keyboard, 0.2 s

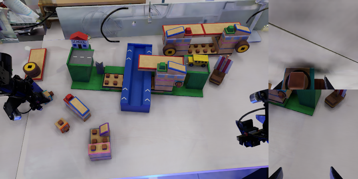R 307 532 266, -20 71 67, 96 0 28, 53. L -310 692 437, 38 87 32, -65 0 76, 42. Camera 710, 1 83 56, 100 -1 0

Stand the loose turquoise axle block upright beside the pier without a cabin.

R> a26 s1 q2 j3 L> d3 r19 s4 e1 x42
